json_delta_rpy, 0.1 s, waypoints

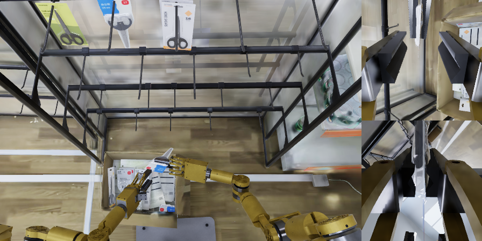R 389 52 521, 30 93 -21, -73 9 -67, 7. L 311 87 600, 61 -35 -71, -75 4 -66, 35. Camera 68 -50 1909, 35 -1 -94, -5 -100 -1

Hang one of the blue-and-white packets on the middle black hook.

{"right": {"position": {"x": -0.7, "y": 0.1, "z": -0.5}, "rotation": {"roll": 0.1, "pitch": 0.6, "yaw": 0.1}, "grip": 0.00}, "left": {"position": {"x": 4.2, "y": -0.9, "z": 2.0}, "rotation": {"roll": 1.9, "pitch": -1.8, "yaw": -2.3}}}
